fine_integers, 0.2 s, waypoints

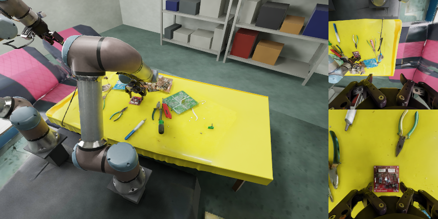R 534 -24 10, 0 0 -100, -14 99 0, 88. L 373 331 414, 48 -2 -87, 1 100 -2, 88. Camera -277 -577 823, 67 28 -69, 38 -92 0
53361,-2418,1030,2166,-31296,47,8760,37317,33148,41433,108,26350,-297,8758

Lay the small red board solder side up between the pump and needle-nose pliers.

53274,-2454,232,2153,-31269,47,8760,37318,33150,41438,108,26349,-296,8760
